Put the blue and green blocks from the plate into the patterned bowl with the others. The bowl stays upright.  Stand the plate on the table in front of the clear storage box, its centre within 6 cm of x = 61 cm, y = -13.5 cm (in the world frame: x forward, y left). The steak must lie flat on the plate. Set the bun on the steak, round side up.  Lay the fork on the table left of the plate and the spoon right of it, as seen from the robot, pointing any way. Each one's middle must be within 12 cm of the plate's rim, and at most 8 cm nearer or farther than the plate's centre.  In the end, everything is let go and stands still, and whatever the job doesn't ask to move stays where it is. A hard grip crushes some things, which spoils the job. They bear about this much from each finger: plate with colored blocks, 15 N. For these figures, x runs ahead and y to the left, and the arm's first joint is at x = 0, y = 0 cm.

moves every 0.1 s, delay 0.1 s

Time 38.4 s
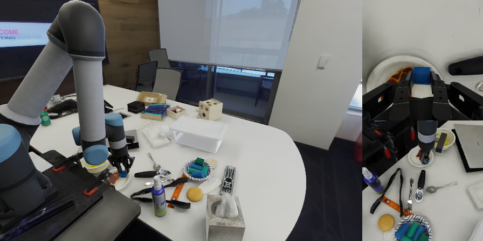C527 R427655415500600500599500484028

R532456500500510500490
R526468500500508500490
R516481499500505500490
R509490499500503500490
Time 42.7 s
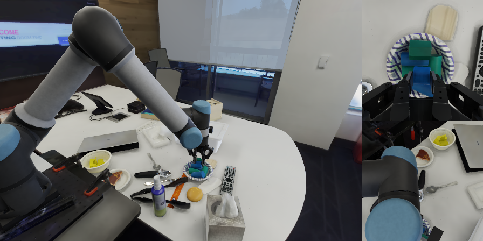C527 R521644416500600500594500466028

R501517500
R501514501
R501510501
R501506501
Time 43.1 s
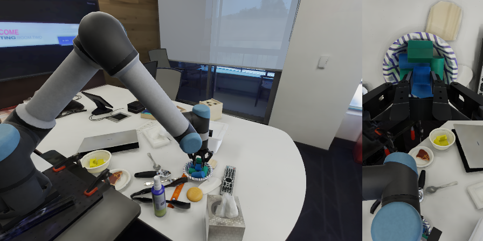C527 R521648416500600500594500466028

R501504501500500500516
R501502500500500500516
R501501500500500500516
R501500500500500500516
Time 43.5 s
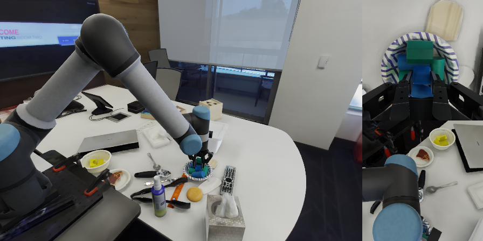C527 R521650416500600500594500466029

R500498500500500500513
R500497500
R500484500
R500472500
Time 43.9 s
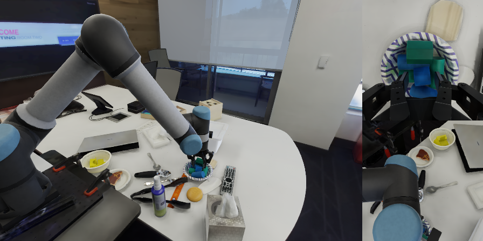C527 R521650416500600500594500466044

R497469502500492500500
R493469503500483500500
R490473504500476500500
R487477506500470500500
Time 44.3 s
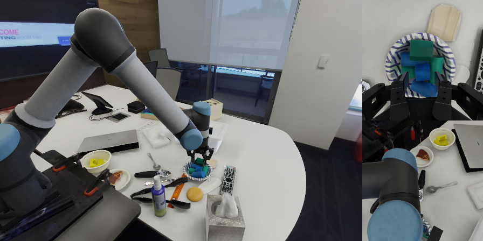C527 R521644416499600500596501471044

R489483505500476499500
R492487504500483499500
R495491503500490499500
R497494502500495500500
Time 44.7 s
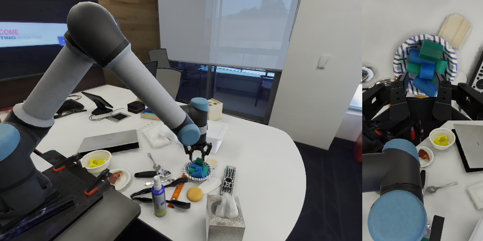C527 R519640417499600500600501491044

R498495501
R499496501
R499496501
R500497501
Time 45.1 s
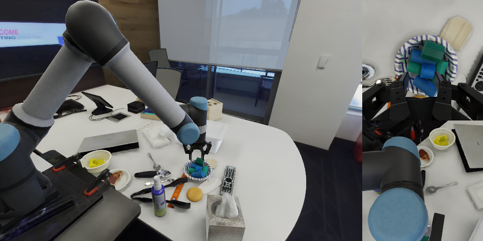C527 R518640418499600500600501494044

hold
hold
hold
hold
